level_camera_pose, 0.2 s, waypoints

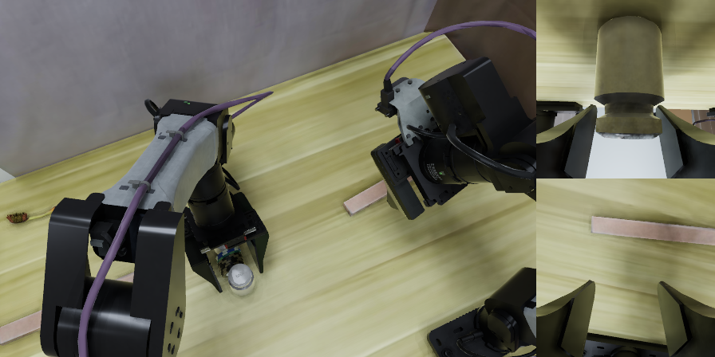R 202 581 267, -28 88 39, 81 -1 59, 64. L -47 659 163, 16 91 -39, 91 2 42, 61. Camera 702, 0 90 43, 100 0 0
R550645317472588539581499559064 L488665291516591461591502542061

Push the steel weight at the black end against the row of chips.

L488663291516591462591501542062
